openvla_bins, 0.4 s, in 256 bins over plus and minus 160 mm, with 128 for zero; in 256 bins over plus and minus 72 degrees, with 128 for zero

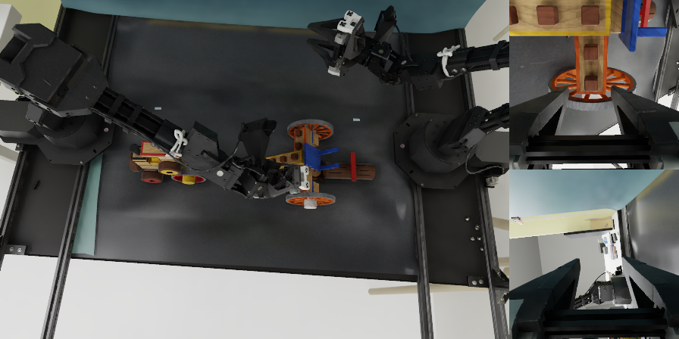R 132 -308 727, -83 -49 25, 8 34 94, 40. L 87 37 719, 63 14 77, 78 -14 -61, 40. Camera 811, 1 -27 -96

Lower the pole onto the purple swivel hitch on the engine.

128 128 128 128 128 128 158 127 129 126 128 128 128 151
